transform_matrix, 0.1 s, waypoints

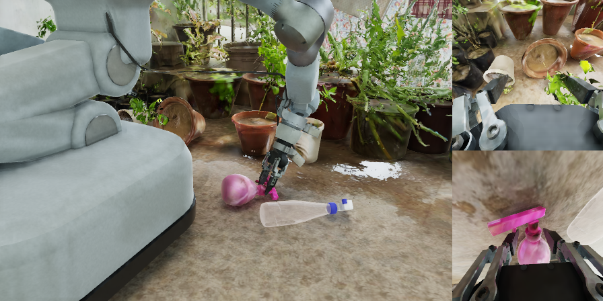R 206 -364 32, -43 23 -87, -69 -71 16, 53. L 299 210 230, 81 -13 -58, -16 -99 0, 101. Camera -751 -741 588, 82 43 -39, 47 -88 0
right matrix: 0.580 -0.691 -0.433 0.206 -0.672 -0.705 0.225 -0.364 -0.461 0.160 -0.873 0.032; gripper: 0.053
left matrix: 0.571 -0.158 0.805 0.299 -0.088 -0.987 -0.131 0.210 0.816 0.004 -0.578 0.230; gripper: 0.101

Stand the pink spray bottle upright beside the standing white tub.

right matrix: 0.580 -0.691 -0.433 0.199 -0.671 -0.706 0.226 -0.360 -0.462 0.159 -0.873 0.021; gripper: 0.052
